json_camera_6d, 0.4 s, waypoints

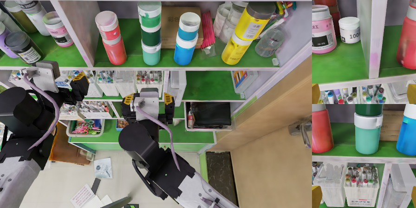R -20 -20 496, 1 -81 58, 100 -2 -4, 83. L -265 -91 523, 14 -81 57, 99 13 -6, 80. Camera 1044, 0 -42 -91
{"right": {"position": [-0.020, -0.020, 0.496], "rotation": [-0.040, -0.581, -0.813, 0.999, -0.018, -0.037], "gripper": 0.083}, "left": {"position": [-0.265, -0.091, 0.523], "rotation": [0.024, -0.572, -0.820, 0.989, 0.132, -0.064], "gripper": 0.080}}

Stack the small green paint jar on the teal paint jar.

{"right": {"position": [-0.017, -0.014, 0.489], "rotation": [-0.010, -0.573, -0.820, 1.000, 0.006, -0.016], "gripper": 0.083}, "left": {"position": [-0.265, -0.091, 0.523], "rotation": [0.024, -0.571, -0.820, 0.989, 0.133, -0.063], "gripper": 0.080}}
